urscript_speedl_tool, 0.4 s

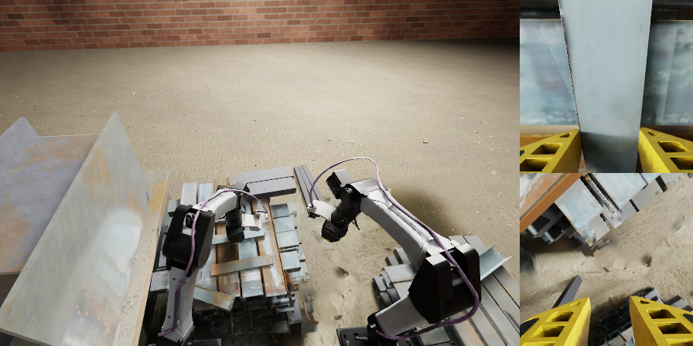R 220 694 409, -18 98 9, 47 1 88, 29. L -99 839 483, 0 100 -2, 19 -2 -98, 39. Camera 858, -1 71 70, 100 1 0

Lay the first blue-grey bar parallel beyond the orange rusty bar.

speedl(in_tool([0.000, 0.000, 0.000, 0.00, 0.00, 0.00]), a=5) # right
rq_move(179) # right
speedl(in_tool([0.000, 0.000, 0.000, 0.00, 0.00, 0.00]), a=5) # left
rq_move(255) # left
